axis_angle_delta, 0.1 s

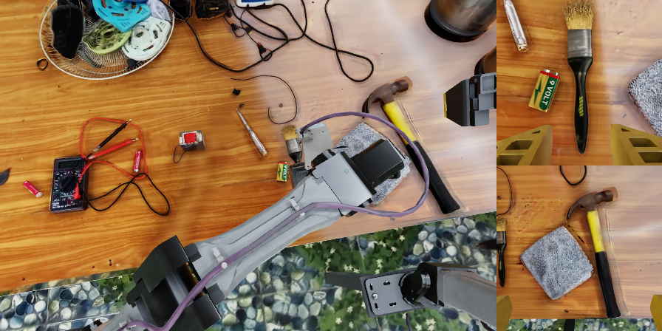R 277 -355 306, 47 0 -88, 0 -100 0, 93. L 268 -129 95, 48 -1 -88, 5 -100 5, 36. Camera 101 27 699, 31 -5 -95, -16 -99 0

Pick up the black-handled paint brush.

left position: -0.1 0.1 -0.7; rotation: 0.93 -0.11 0.36 3.2; gripper: 3.6
